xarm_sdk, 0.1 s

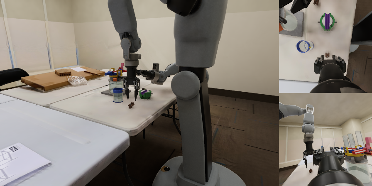R 374 37 179, 33 91 27, 95 -31 -9, 31. L 273 178 53, 0 0 -100, -100 -9 0, 45. Camera -246 975 371, 49 -82 -29, -86 -51 0
right.set_servo_cartesian([374.2, 36.5, 178.7, -18.5, -73.3, -90.5])
right.set_gripper_position(263)
left.set_servo_cartesian([273.2, 177.7, 52.9, 179.8, 0.1, -85.1])
left.set_gripper_position(376)

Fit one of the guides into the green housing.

right.set_servo_cartesian([374.2, 36.5, 178.7, -18.7, -73.3, -90.4])
left.set_servo_cartesian([274.6, 177.8, 44.7, 179.9, -0.1, -85.0])
left.set_gripper_position(382)
